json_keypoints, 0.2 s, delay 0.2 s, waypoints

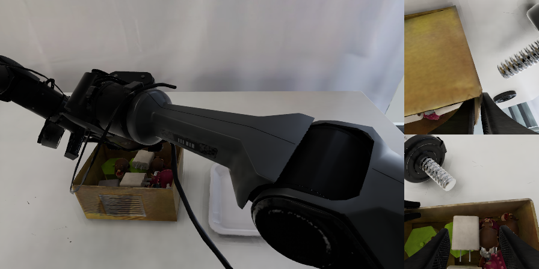R 409 103 128, 64 -5 -77, -8 -100 0, 48. L 458 183 95, 17 -66 -73, 96 -5 27, 6. Camera -8 -16 457, 80 1 -60, 0 -100 -1
{"right": {"points": [332.5, 109.1, 220.5, 412.0, 136.9, 128.5, 406.4, 69.4, 128.2]}, "left": {"points": [438.0, 262.6, 182.9, 470.8, 182.7, 98.6, 446.1, 184.1, 91.6]}}

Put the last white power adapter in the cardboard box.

{"right": {"points": [327.9, 98.5, 221.9, 407.4, 127.4, 130.0, 401.8, 58.3, 129.5]}, "left": {"points": [437.3, 261.9, 183.5, 468.7, 182.3, 98.7, 448.4, 183.4, 92.8]}}
